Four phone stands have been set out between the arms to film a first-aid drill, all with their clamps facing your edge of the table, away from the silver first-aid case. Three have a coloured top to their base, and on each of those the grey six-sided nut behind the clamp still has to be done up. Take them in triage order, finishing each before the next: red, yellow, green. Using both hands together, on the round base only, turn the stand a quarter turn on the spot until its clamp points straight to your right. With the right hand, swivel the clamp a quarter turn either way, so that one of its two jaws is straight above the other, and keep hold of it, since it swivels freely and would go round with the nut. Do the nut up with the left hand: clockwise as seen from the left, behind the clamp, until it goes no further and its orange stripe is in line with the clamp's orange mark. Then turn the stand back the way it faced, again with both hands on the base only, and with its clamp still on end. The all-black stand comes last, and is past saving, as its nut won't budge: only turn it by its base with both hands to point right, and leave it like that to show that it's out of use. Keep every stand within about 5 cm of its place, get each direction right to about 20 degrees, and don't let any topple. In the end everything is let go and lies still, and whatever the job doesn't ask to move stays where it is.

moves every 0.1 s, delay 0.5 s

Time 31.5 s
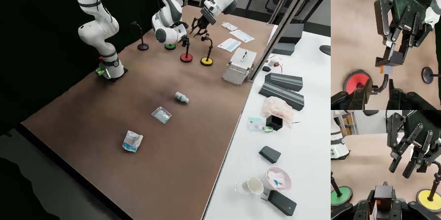C555 R538632511550542575583499445031e419523471 L550630517439579492427447542034e590586641

R501502500 L486516502
R501502500 L490512502
R501502500 L494506502
R501502500 L496503502
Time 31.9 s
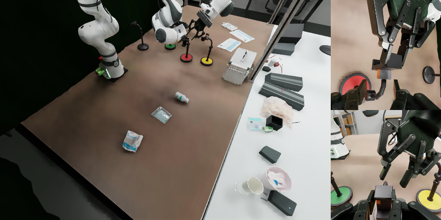C555 R538632511550542575583499445031e419523471 L545635516439579494427448544049e589587640

R501502500 L497501502
R501502500 L498500502
R501502500 L499500502
R501502500 L500500502
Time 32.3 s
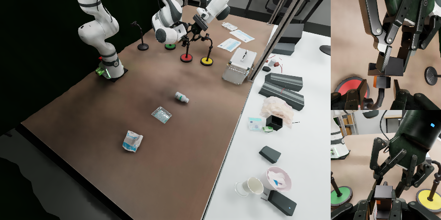C555 R538632511550542575583499445031e419523471 L540640516439579495428448545049e589589640

R501502500 L500500502
R501502500
R501502500
R501502500 L499498500
